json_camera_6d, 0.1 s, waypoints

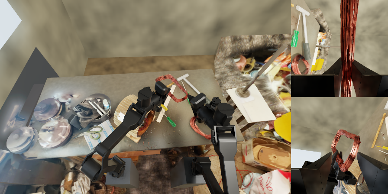R 213 12 726, -43 -60 68, 39 55 74, 42. L 119 -30 792, 74 -48 47, 9 -63 -78, 8. Camera 990, -3 -54 -84
{"right": {"position": [0.213, 0.012, 0.726], "rotation": [0.817, -0.577, 0.003, 0.389, 0.555, 0.736], "gripper": 0.042}, "left": {"position": [0.119, -0.030, 0.792], "rotation": [-0.668, -0.614, 0.420, 0.088, -0.626, -0.775], "gripper": 0.008}}

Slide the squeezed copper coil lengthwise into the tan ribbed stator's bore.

{"right": {"position": [0.209, 0.031, 0.732], "rotation": [0.890, -0.399, 0.223, 0.074, 0.608, 0.791], "gripper": 0.042}, "left": {"position": [0.118, -0.030, 0.792], "rotation": [-0.670, -0.611, 0.422, 0.077, -0.622, -0.779], "gripper": 0.001}}
